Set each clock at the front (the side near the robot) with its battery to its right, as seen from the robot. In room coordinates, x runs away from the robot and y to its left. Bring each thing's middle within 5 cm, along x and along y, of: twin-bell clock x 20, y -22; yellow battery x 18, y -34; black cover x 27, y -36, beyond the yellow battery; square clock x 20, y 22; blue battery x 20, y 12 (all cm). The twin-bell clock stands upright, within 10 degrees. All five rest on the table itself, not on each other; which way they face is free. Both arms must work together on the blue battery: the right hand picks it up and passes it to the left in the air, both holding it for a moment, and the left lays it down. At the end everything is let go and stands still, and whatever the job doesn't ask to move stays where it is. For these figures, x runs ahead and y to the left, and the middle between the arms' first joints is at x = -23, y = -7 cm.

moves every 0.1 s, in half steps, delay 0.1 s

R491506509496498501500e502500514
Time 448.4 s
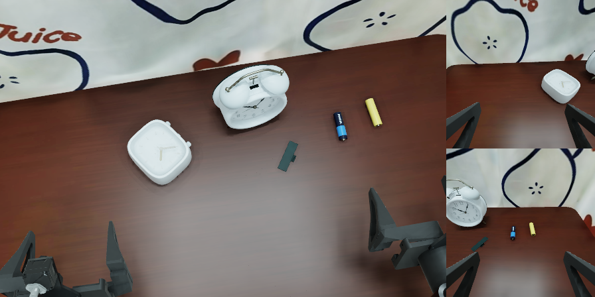C573 R564651284485535592599501516099e594664172 L452650269487534593599503513099e456664152

R467520534487494504500e509496552
R438538568477490505500e516490603
R422554592465486501500e524474647
R432568597456488494500e529456666
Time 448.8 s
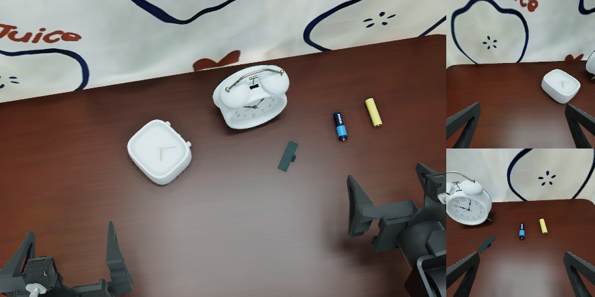C573 R556656291480546586598507519099e594662183 L452650269487534593599503513099e456664152

R455574593452492485500e531438666
R486570583452498479500e531424656
R522556572459508476500e528420631
R543540556467512475500e523430598
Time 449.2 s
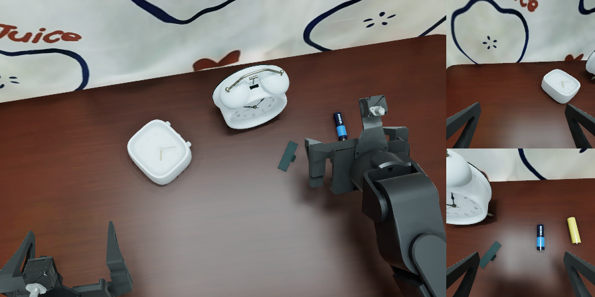C573 R546668308482573566598507519099e599651213 L452650269487534593599503513099e456664152

R539524536478508483500e516452559
R522514515491504493500e509478523
R512508502
R508508497
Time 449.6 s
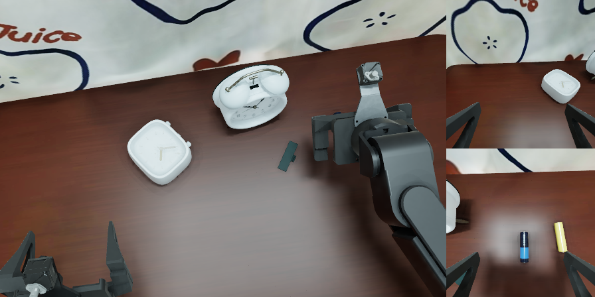C573 R551672314492582557599500514099e601643225 L452650269487534593599503513099e456664152

R508504499
R508504499
R508504499
R506504499
R504504499
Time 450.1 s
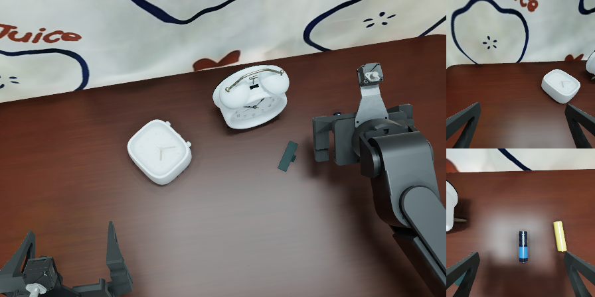C573 R552672314492582557599500514099e601643225 L452650269487534593599503513099e456664152

R500504498
hold
hold
hold
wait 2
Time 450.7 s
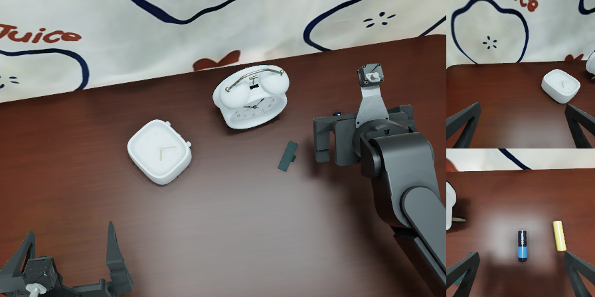C573 R552672314492582557599500514099e601643225 L452650269487534593599503513099e456664152

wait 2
R495510505500500500460
R490520511500500500460
R488532514498500500460
R483532518500500502472
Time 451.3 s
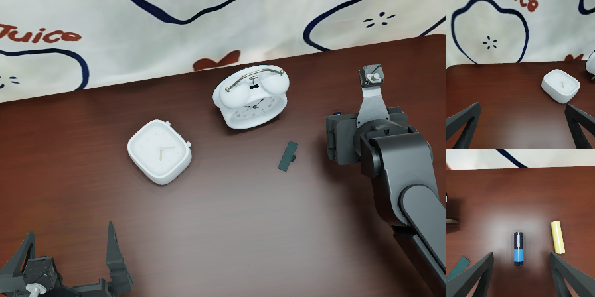C573 R553676315494582557599499513058e601643225 L452650269487534593599503513099e456664152

R480528515500498502488
R482522516
R484512516
R480510513
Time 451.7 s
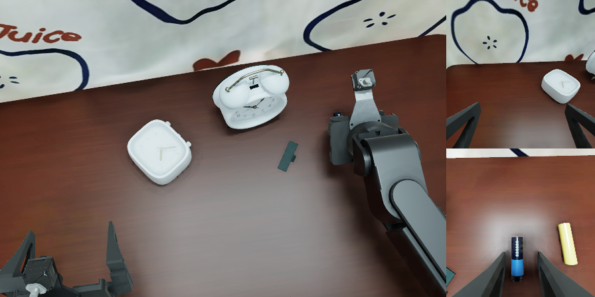C573 R553683317494582557599498513037e599643226 L452650269487534593599503513099e456664152

R479504509
R481500507
R483500504500500502486
R484500502498500502486
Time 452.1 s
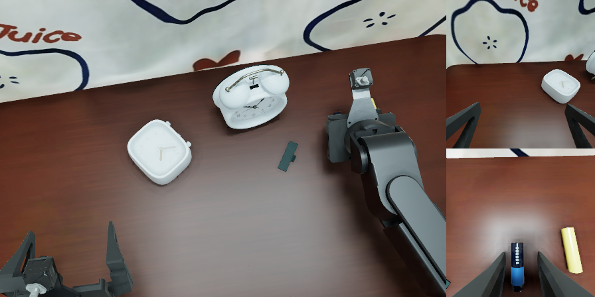C573 R553684318494582557599499513034e598643227 L452650269487534593599503513099e456664152

R486500502498498502492
R492500503
R492500503
R492500501
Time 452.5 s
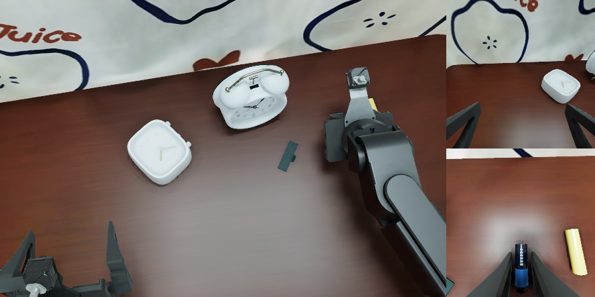C573 R552684319493582557599499514022e597643227 L452650269487534593599503513099e456664152

R492500501500500502477
R492500501500500502477
R496500499500500500487
R498498500500500500487
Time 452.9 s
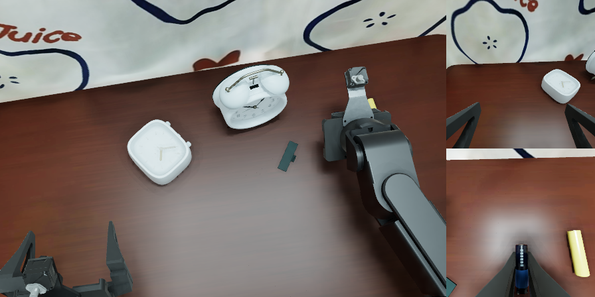C573 R551684319493582557599499514013e597643227 L452650269487534593599503513099e456664152

R496498499500500500487
R496484499
R496472501
R499444494
R500420486506498501490
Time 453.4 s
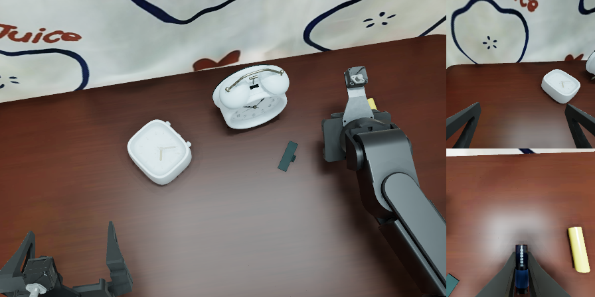C573 R550683317493584553599500513013e597643227 L452650269487534593599503513099e456664152

R501430494510496501490
R512462504510498499490
R514490504
R516494502
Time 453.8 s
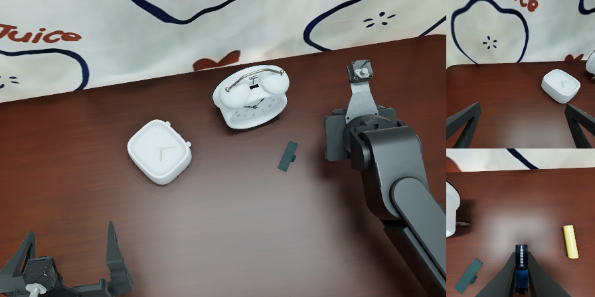C573 R548674316490583555599502515013e598642227 L452650269487534593599503513099e456664152

R516496500
R516496500
R510496501
R504494503
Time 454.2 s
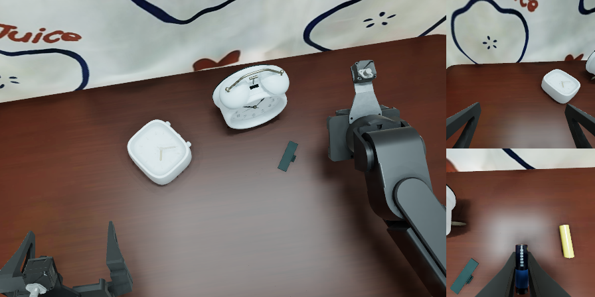C573 R550674316491583556599501514013e599642227 L452650269487534593599503513099e456664152

R500496500
hold
hold
hold
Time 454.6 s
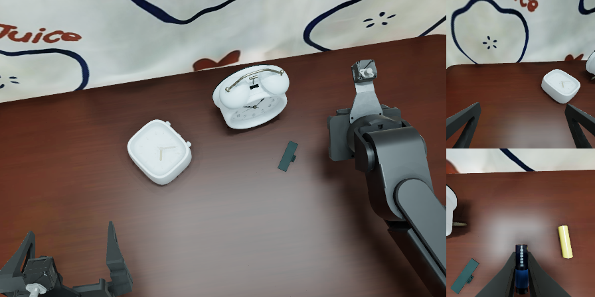C573 R550674316491582556599501514013e599642227 L452650269487534593599503513099e456664152

hold
R481490489495494509490 L520500503500510500494
R463480477489488519490 L537500507500522500494
R446472470488484529490 L547500509500528500489
R444472470488482531490 L547502511502528500493
R442478468488482531490 L551504513502528500488
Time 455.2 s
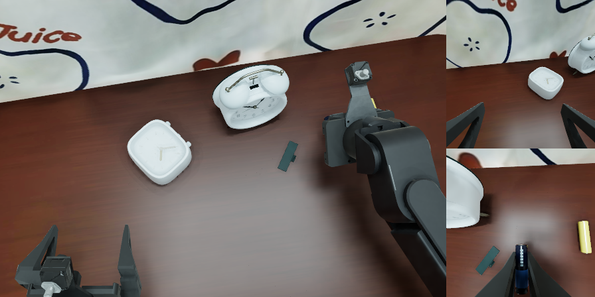C573 R543671311476584549596514523013e600643226 L459650270501534594600502498088e453663152

R438482465488482531490 L551504513500530500493
R433484462485482532490 L549504513500530500488
R427484461485482532490 L544506514502528500493
R426484463487482533490 L549510513502528500492
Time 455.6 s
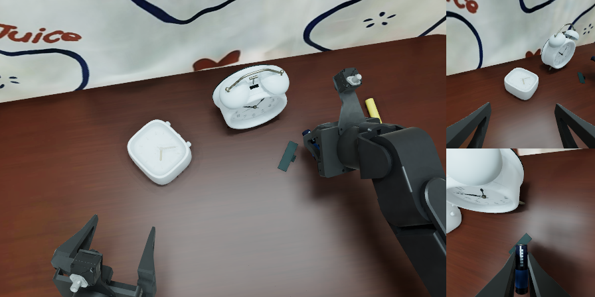C573 R533668305455581536588535532013e599645224 L470651271521533592597501477073e448662155

R428484464485482532490 L549512513500530500500
R431488462486482530490e480506499 L549512513500530500500
R430490464486482530490e482504501 L544512516500528502500
R436496465484482528490 L546514515500528500500
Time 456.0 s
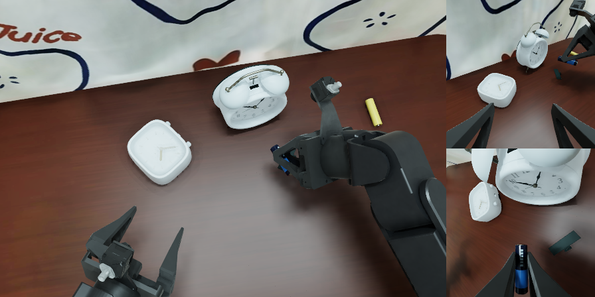C573 R521664297434572523574556538013e596647223 L481653273541532585590501457067e443660160

R433498462482482530490 L544516514500528500500
R449500475489488519490 L525512512498516500500
R460500480490490517490 L518512513500514502500
R462496481489490519490 L525510510500518500500
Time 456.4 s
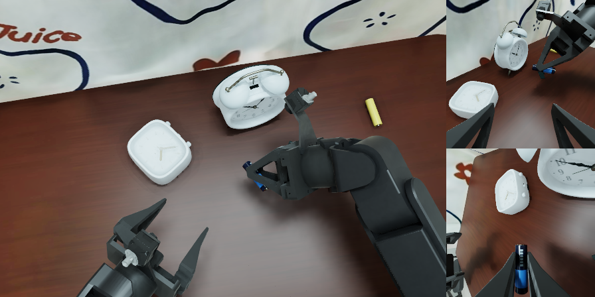C573 R511664291422562509560569541013e592648223 L489655274554531578582500443067e440658166

R456494480489490519490e487498508 L524512514500516500500
R464496483490492515490e495494509 L512508512500510500500
R474502486493492507490 L511510508498508502500
R481494493495494509490 L509508509500508502500
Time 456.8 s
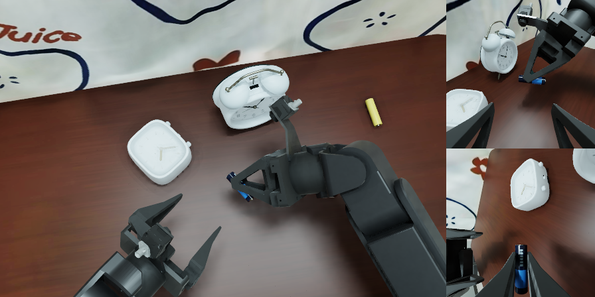C573 R506664287416554501550577540013e591648223 L494657275562531572576500435067e439657170

R478490495497494510490 L509504511500508500500
R477488495495496509490 L505504511500508500500
R473488492495496509490 L505506509500508500500
R469486492496494512490e494492513 L505506509500506502500
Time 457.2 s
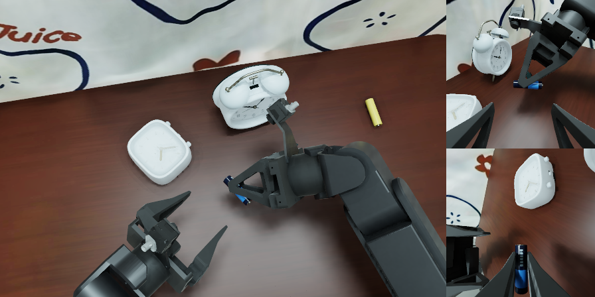C573 R504664286414551498547579539013e591648223 L496658276566531569572500431067e438657173

R471488490494494511490e496490516 L507506511500506500500
R484498496498494502490 L505502507
R497496504 L499502506
R497496506 L497498504
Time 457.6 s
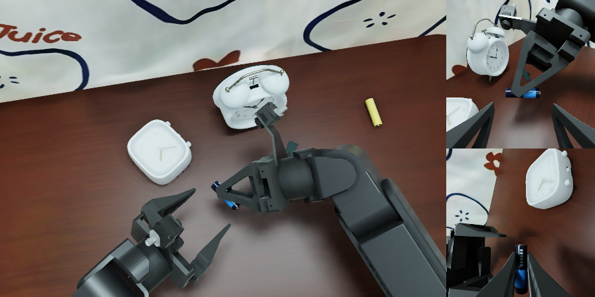C573 R500662284412547494541582539013e590647224 L497659277568531567570500429067e437656175

R497494506 L497498504
R497494506 L497498504
R497494506
R497494504
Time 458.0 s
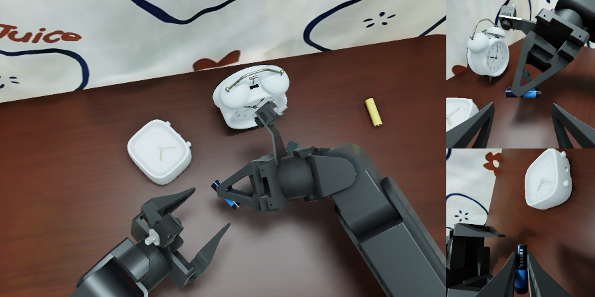C573 R500662284412547494541582539013e590647224 L497659278568531566570500428067e437656175

hold
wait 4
L511504510
L520508517
L520506517
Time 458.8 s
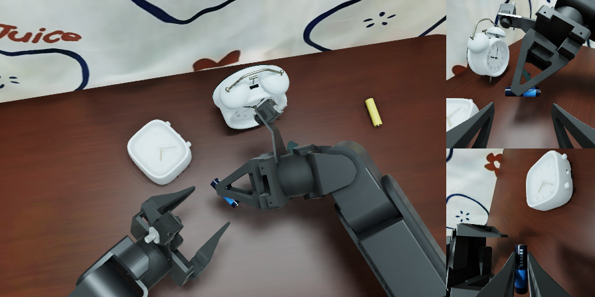C573 R500662285412547494541582539013e590647225 L497659278568531566570500428067e437656176

L524504514
L520506513
L520506513
L517504510
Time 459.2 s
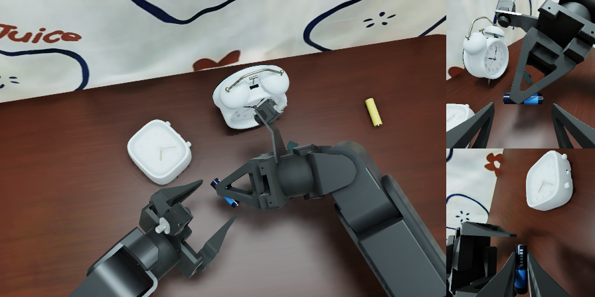C573 R500662285412547494541583539013e590647225 L500660281568531566570500428067e439656179

L517504510
L517504510
L517502510
L517500506
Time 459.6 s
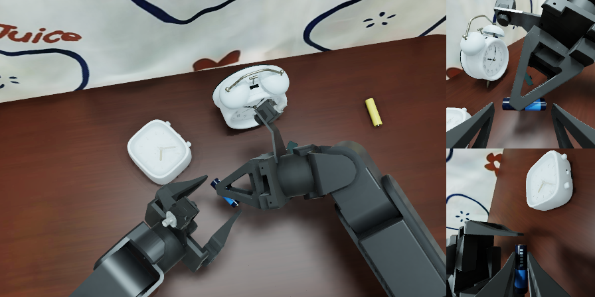C573 R500662285412547494541583539013e590647225 L502661283568531566570500428067e440656180

L513502506
L512500504500500500492
L510500503500500500492
L508498503
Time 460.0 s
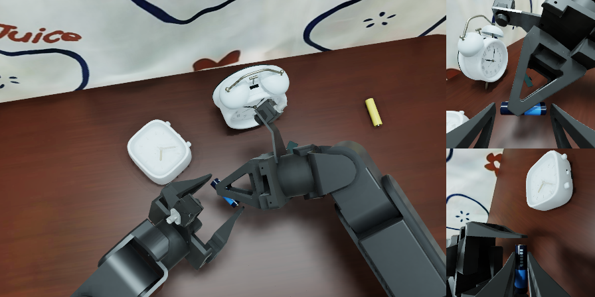C573 R500662285412547494541583539013e590647225 L503662284568531566570500428061e441656181

L508498501
L508498501
L508498501
L506498501502500500460
L504500501500500500460
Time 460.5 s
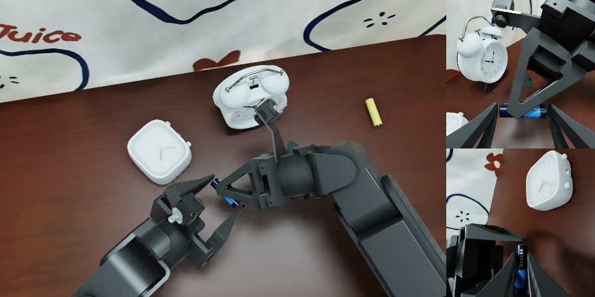C573 R500662285412547494541583539013e590647225 L503661284568531566570500428053e442656182

L502500500500500500460
L502498498500500500460
L502498498500500500460
hold
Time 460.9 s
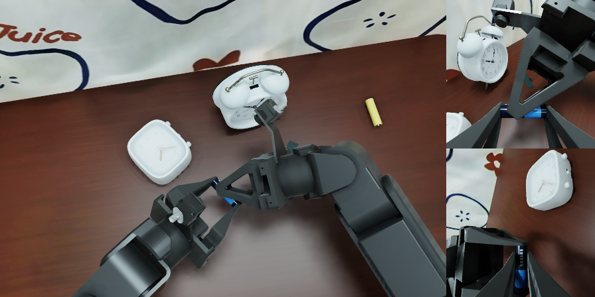C573 R500662285412547494541583539013e590647225 L503662284568531566570500428048e442656182

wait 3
R500500500500500500515
R500500500500500500515
R500500500500500500513
L496502499
L494504499
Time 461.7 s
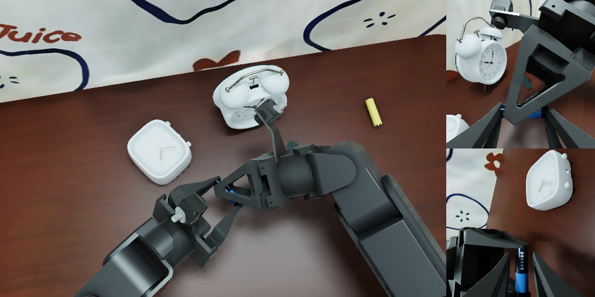C573 R500662285412547494541583539026e590647225 L504661284568531566570500428048e442656182

L496502499
L496504499
R514492500
R528486502
R544470504 L469506488493492505490
R551460507 L441508476486484510490
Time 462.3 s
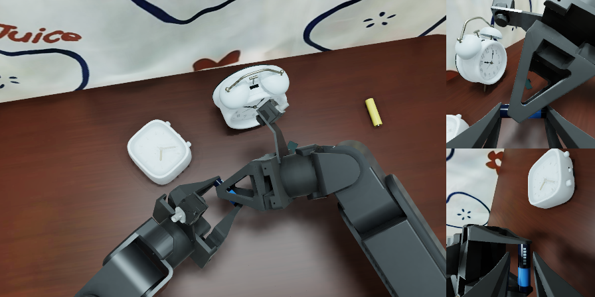C573 R502660284412547492540583539026e591646225 L504662284567532566570500429048e442656181

R533466507e540484506 L453500477491488505490
R521484507509510495500e534486503 L451508475491486505490
R521502507512514484500 L445512474487482506490
R518502501512514484500 L442512468487482506490
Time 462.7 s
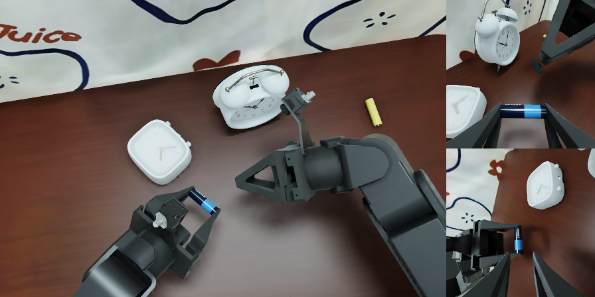C573 R508655287412548498544581538026e597644225 L494664280558542570577499436048e439657176

R519506497510514485500 L436520469487482508490
R521512495512516484500 L435520471486480510490
R521514497510516483500 L439522471487482508490
R519512497510516485500 L444528470485482508490
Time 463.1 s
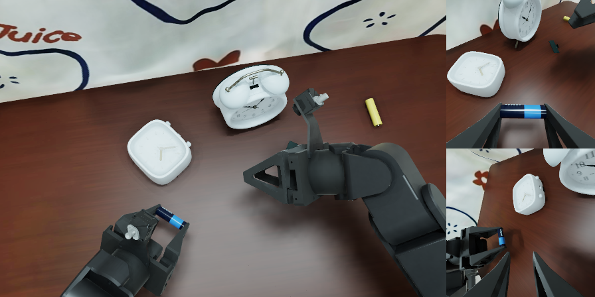C573 R511656288419557513557573538026e600644224 L482668275545553571585498447048e437657168

R518512499512516484500 L439536471484480510490
R519512497510514483500 L445534474486482510490
R518516499513518482505 L447544474487486508490
R520518501515522480505 L449550477491488507490
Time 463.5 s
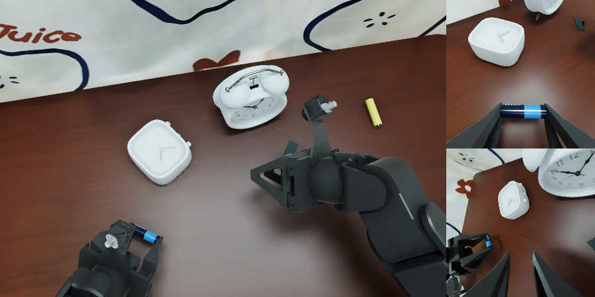C573 R515657290428564527569563535027e601645222 L472675270533563570591499458048e436657162

R511514491508512487500 L460540482493490505490
R509516491508512487500 L476536485494494501490
R518518502515522480500 L485526492
R512522498515522480505 L485524492
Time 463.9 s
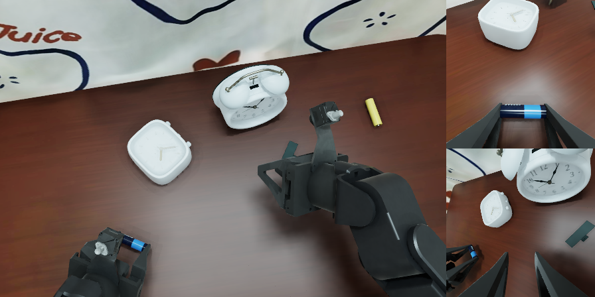C573 R519660292442569543581551529031e601646222 L467679268529565570592500462048e435657159

R507526493513520480505 L483526490
R503524494513522480505 L487518492
R499522494515522480500 L489514494
R497524494515522480500 L491510495498498502523
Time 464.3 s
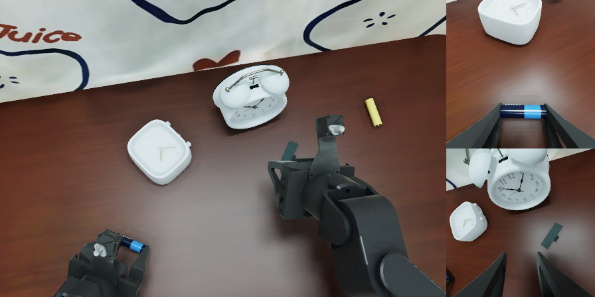C573 R523664294463571560593534517036e598647221 L466682268529566570592500462048e435657158

R499528496511522481500 L491510495498498502523
R502532498511522479500 L491510495498498500521
R506534501511524477500 L493508495498500500505
R504536501511524477505 L491494493
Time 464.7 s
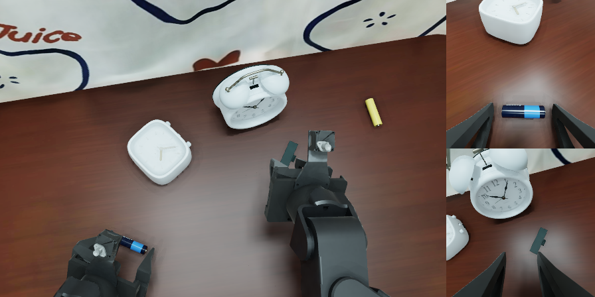C573 R525666296485567573598519503036e591649222 L466682268528566570593501462069e435657158

R502534502513524478505 L493478491
R502530500509520481500 L497462492
R500526500506514485500 L501454494
R504518503506512487500 L501458496
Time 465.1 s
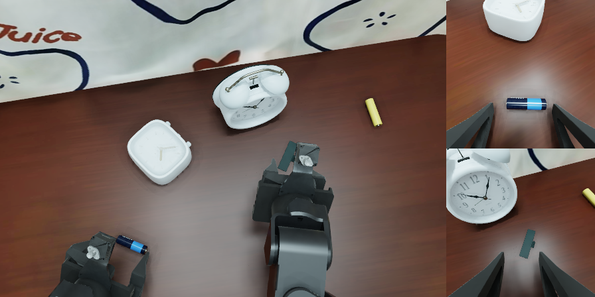C573 R527671297506561579599506488041e583650222 L464679266528567568593500462069e434656157

R502514502505510491500 L501466496
R498508502505506495500 L503474496
R498506502 L503478496
R502508500 L503478496
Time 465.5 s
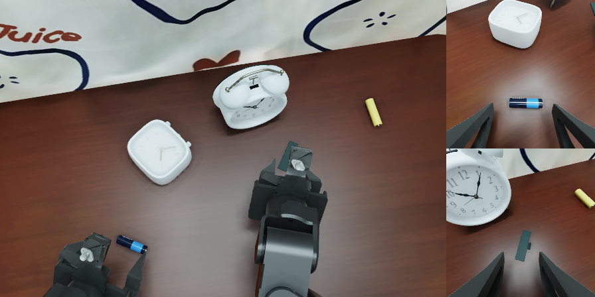C573 R527673297513558580599501483041e580650222 L464675265528567569593501462069e433656157

R502510500 L503478496
R502510500 L501476496
R504512501 L501478496
R503514496 L502484498
